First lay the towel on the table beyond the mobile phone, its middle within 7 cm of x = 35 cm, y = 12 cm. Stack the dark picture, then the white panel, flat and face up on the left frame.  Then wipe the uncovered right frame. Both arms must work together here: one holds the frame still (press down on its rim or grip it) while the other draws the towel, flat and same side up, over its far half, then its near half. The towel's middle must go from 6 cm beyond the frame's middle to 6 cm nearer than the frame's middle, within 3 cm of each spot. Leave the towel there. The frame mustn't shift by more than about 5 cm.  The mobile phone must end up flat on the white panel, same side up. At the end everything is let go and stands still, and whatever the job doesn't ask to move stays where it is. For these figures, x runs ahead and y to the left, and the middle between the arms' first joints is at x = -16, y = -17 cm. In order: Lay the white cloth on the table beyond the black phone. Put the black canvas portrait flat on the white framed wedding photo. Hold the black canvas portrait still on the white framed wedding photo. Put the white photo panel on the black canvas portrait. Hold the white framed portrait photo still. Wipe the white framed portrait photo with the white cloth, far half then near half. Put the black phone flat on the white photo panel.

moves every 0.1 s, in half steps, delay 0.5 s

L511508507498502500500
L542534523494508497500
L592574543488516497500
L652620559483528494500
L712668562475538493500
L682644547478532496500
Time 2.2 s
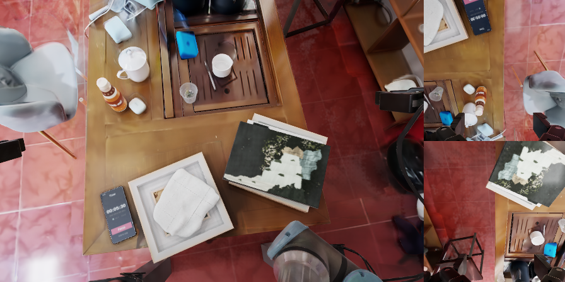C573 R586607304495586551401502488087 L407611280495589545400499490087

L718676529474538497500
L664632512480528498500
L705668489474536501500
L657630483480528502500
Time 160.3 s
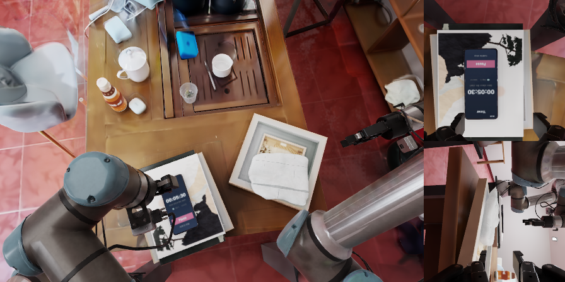C573 R604691307406514468486401498038 L464669264504600502406504465087

hold
hold
hold
hold
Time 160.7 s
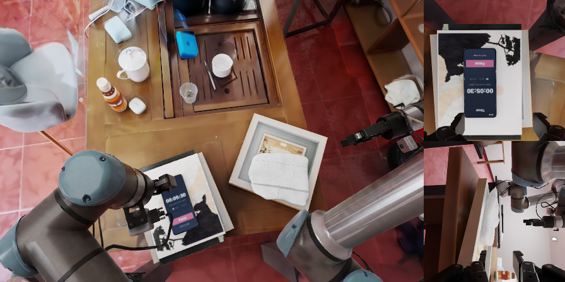C573 R604691307406514468486401498038 L463668264504600502406504465087

hold
hold
hold
hold
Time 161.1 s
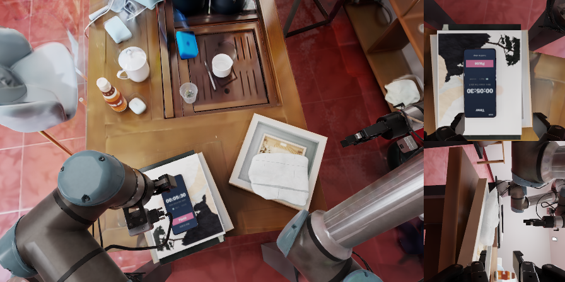C573 R604691307406514468486401498038 L463668264504600502406504465087

hold
hold
hold
hold
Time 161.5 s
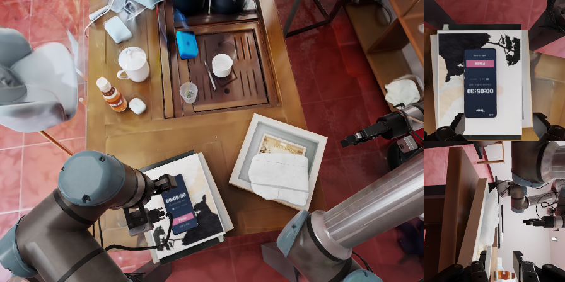C573 R604691307406514468486401498038 L463668264504600502406504465087

done
